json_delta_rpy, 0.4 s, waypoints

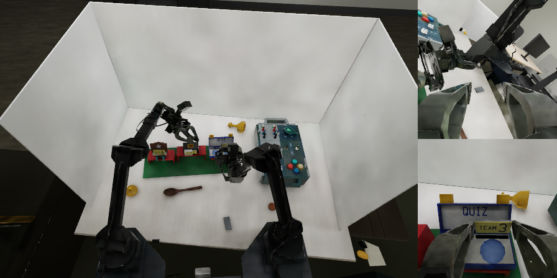R 469 -146 85, 97 1 -26, 1 -100 0, 55. L 396 19 247, -71 -68 -20, -62 46 64, 42. Camera -167 -8 1059, 57 -4 -82, -6 -100 1

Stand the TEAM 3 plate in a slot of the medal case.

{"right": {"position": {"x": 0.8, "y": 0.6, "z": -4.7}, "grip": 0.22}, "left": {"position": {"x": 0.1, "y": -0.1, "z": 0.3}, "rotation": {"roll": 0.0, "pitch": 0.1, "yaw": 0.0}}}
